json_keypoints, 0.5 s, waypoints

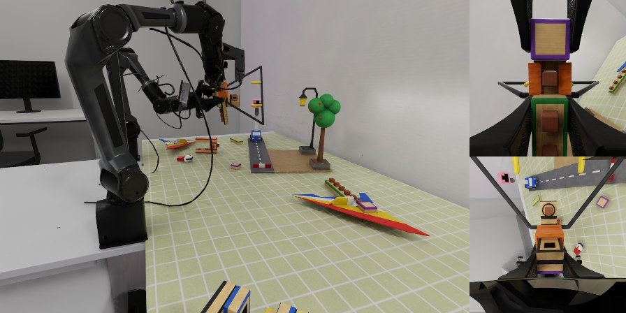R 286 -24 310, 31 71 -63, -23 -58 -78, 31. L 311 23 268, 80 -56 19, -23 -59 -78, 31. Camera 32 -842 319, 35 89 -28, 93 -36 1
{"right": {"points": [248.5, -109.1, 385.6, 292.2, -8.7, 330.2, 280.4, -38.5, 290.4]}, "left": {"points": [214.5, 91.2, 245.1, 305.1, 8.5, 247.7, 316.9, 38.5, 287.6]}}

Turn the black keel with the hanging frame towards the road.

{"right": {"points": [249.9, -108.3, 383.6, 290.4, -17.4, 315.8, 285.7, -29.1, 300.2]}, "left": {"points": [215.1, 91.7, 245.9, 304.5, 4.7, 242.8, 319.8, 45.0, 295.3]}}
